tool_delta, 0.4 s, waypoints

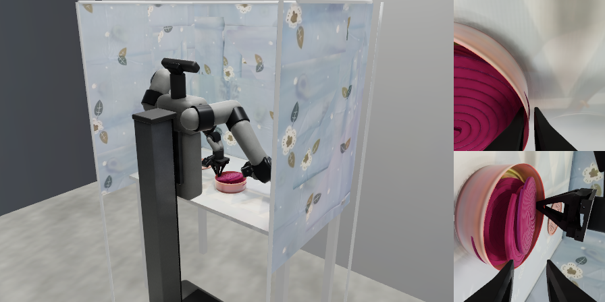R 85 741 1754, -67 49 56, -37 -87 32, 30. L -42 802 1851, 0 100 0, -76 1 65, 9. Camera 852, 0 34 94, 100 0 0

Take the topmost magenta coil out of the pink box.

R500500500500500500501 L500500504500500500501
